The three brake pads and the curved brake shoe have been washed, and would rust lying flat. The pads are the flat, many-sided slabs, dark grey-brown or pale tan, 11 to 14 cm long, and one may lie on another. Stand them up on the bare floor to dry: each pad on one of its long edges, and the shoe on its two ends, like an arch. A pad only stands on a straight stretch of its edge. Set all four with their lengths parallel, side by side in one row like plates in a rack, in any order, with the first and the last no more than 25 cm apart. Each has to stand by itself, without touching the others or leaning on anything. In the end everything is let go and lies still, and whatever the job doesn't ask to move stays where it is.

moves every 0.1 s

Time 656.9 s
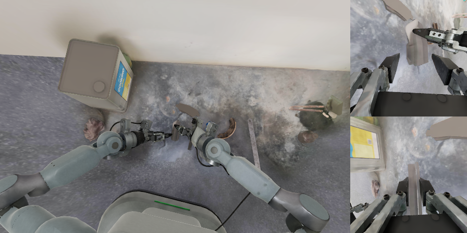C581 R498785282448576539576562480018e601697198 L487777274573567515568430480056e369683215

R489506495499500485490e481512512 L480485507507510505500
R488507495499499483490e476515514 L483486511509513506500
R488509493498500483490 L482488513509513506500
R488509493498500482490 L483489513509513506500e494479516
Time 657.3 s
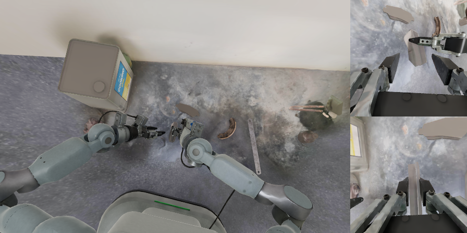C581 R495789281469588537589540479018e591702205 L480771278570571511568439459056e366675219

R489509494498500481490 L482490513508513507500e495479517
R490509495499500482490 L482490513509514507500
R492513495499500483490 L482490514509514507500
R494517495498501483490 L481491513509513507500
